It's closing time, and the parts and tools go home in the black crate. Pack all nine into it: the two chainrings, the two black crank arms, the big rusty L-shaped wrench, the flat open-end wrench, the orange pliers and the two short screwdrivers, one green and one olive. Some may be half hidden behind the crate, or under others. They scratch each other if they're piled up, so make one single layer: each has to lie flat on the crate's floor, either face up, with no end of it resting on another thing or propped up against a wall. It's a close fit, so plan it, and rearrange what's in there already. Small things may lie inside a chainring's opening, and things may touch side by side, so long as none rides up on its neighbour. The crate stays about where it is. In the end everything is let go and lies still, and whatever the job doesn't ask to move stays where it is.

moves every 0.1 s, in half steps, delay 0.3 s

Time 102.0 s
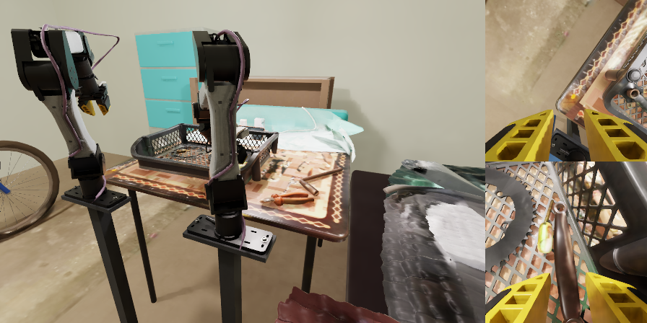C522 R495572451547577543575491434035 L370539471495593538598497520031

R557458410481522526500
R560482407480524535500
R549492411484524539509
R542496416486522543509
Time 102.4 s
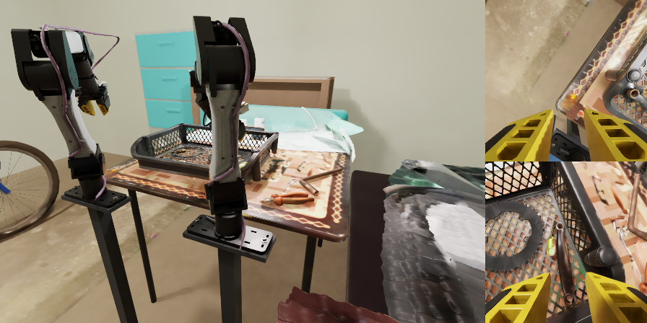C522 R500555446547580538570493429035 L370539471495593538598497520031

R539502418486520543514
R537506419486518543510
R532510423485516541515
R528514425487516540510
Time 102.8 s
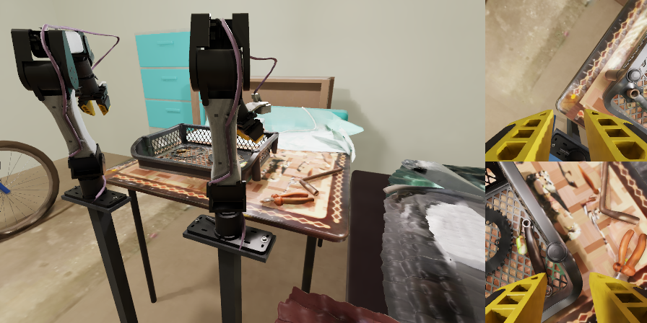C522 R512554433538589526556500417047 L370539471495593538598497520031

R526524428486514539514
R525530432488514538510
R521542437487512536506
R518554442486510534500
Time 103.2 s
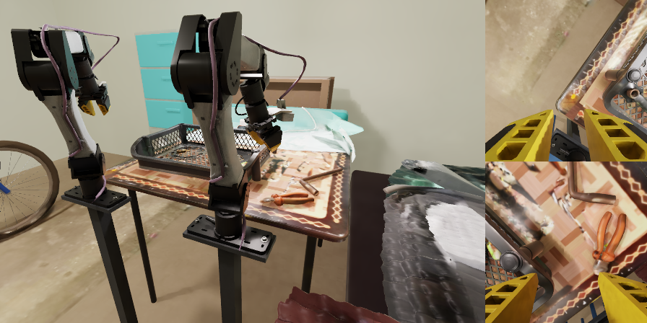C522 R522557421525596514540503408066 L370539471495593538598497520031

R515558450487508532500
R513552460492508527500
R510540472496504521500
R504534485500502515500
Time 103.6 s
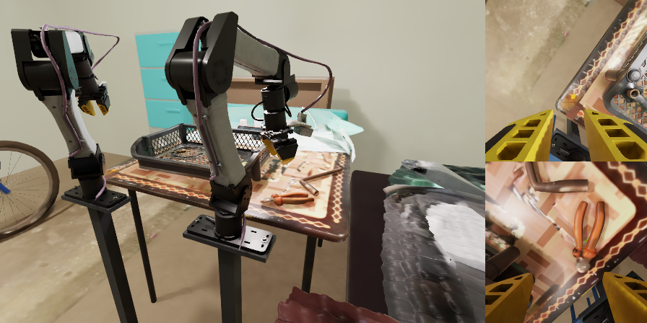C522 R529565411511599504527501404071 L370539471495593538598497520031

R501532491501498513500
R498530494502498510500
R497524497502498510500
R495518498503498507500
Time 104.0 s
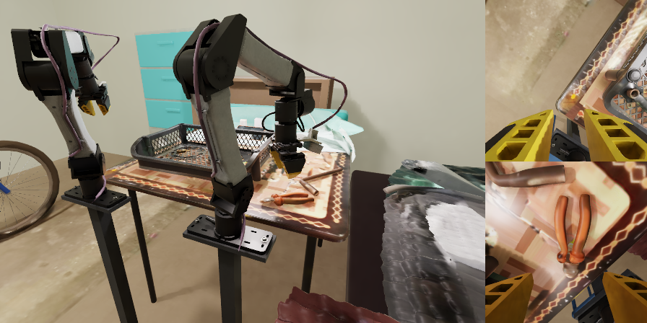C522 R532571406504600500522499403071 L370539471495593538598497520031

R496516500503498507500
R493518499503498507500
R493520499503498507500
R491520499503498507500
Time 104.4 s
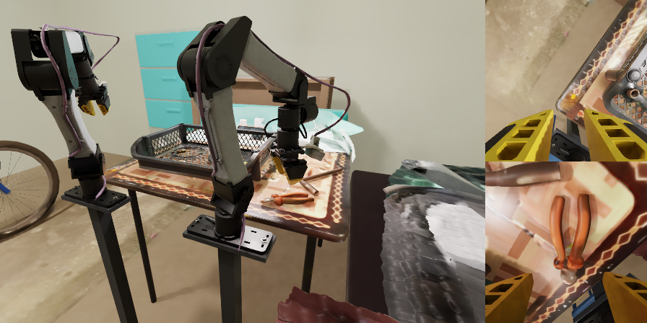C522 R532575406503600500522499402071 L370539471495593538598497520031

R492512501503498507500
R492506501502498506500
R492502501502498506500
R489502500502498506500
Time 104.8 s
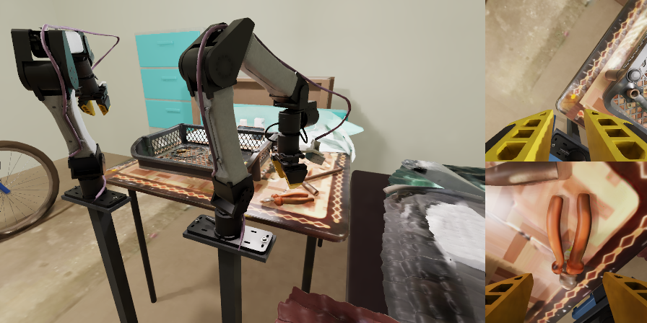C522 R533577405502600499522499402071 L370539471495593538598497520031

R488502498503498507500
R488502498501498508500
R488502498501498508500
R488500498501498508500
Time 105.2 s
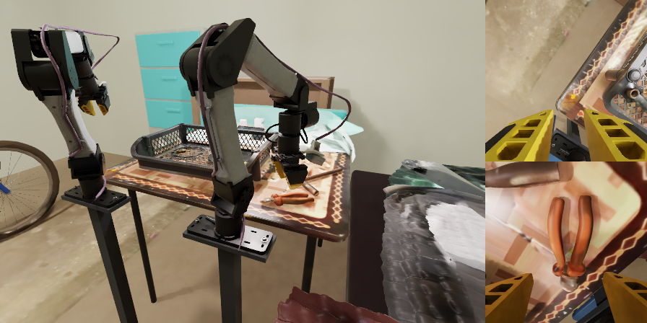C522 R533577406503600500522499402071 L370539471495593538598497520031

R488500498502498506500
R488500498502498506500
R488500498502498506500
R488500498502498506500
R488500498502498506500
R491518495502500506500
R492538491503502507500
R492550492501502508500
R495552498502500506500
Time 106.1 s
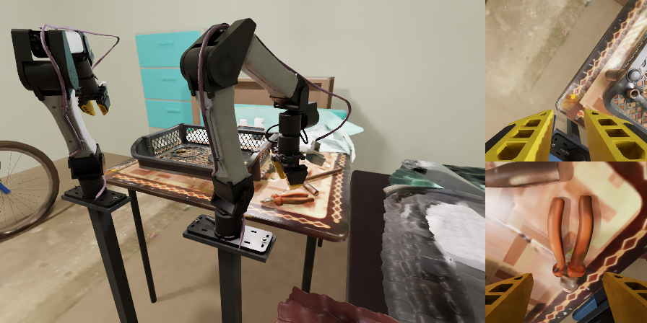C522 R533578406503600500521499402071 L370539471495593538598497520031

R498544505506498504500
R499536507507498501500
R499528509505498502500
R499522507505498502500
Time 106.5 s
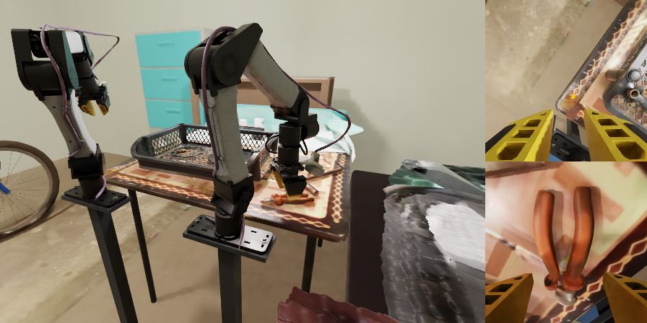C522 R532587404501600498520498402071 L370539471495593538598497520031

R496518506504498505500
R493514503504498505500
R493510503504498505500
R489508500502498506500
